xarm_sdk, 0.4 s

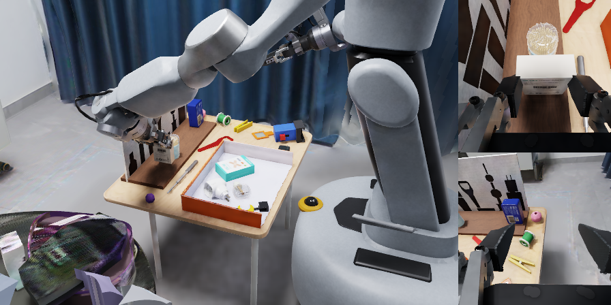R 387 -310 211, 88 14 -46, 11 -99 -10, 73. L 547 91 84, 2 -71 -71, -100 -3 0, 48. Camera -54 1102 756, 32 -80 -51, -93 -36 -1
right.set_servo_cartesian([387.1, -310.4, 210.7, -168.2, -62.0, -4.1])
right.set_gripper_position(628)
left.set_servo_cartesian([547.2, 90.9, 84.0, -179.9, -45.1, -88.3])
left.set_gripper_position(415)

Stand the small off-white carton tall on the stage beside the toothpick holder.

right.set_servo_cartesian([387.3, -310.6, 210.7, -168.2, -62.0, -4.1])
right.set_gripper_position(635)
left.set_servo_cartesian([547.4, 90.7, 80.4, -179.8, -45.1, -88.4])
left.set_gripper_position(356)
